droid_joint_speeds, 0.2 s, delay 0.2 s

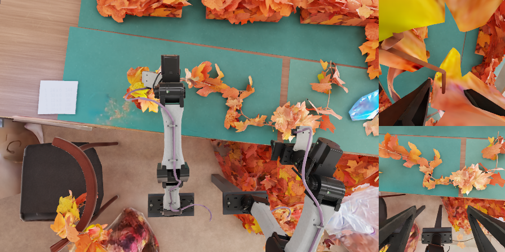R joints -14 75 90 -78 -6 -10, 275 -222 304, 46 -1 -89, -3 -100 -1, 90. L joints 2 129 135 -72 0 -85, 519 185 209, 39 1 -92, 92 -7 39, 43. Camera 295 197 1098, 5 -10 -99, 0 -100 10

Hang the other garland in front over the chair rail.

[0.00, 0.00, 0.00, 0.00, 0.00, 0.00, 0.00, 0.10, -0.21, 0.12, -0.13, 0.01, 0.08, 0.58]
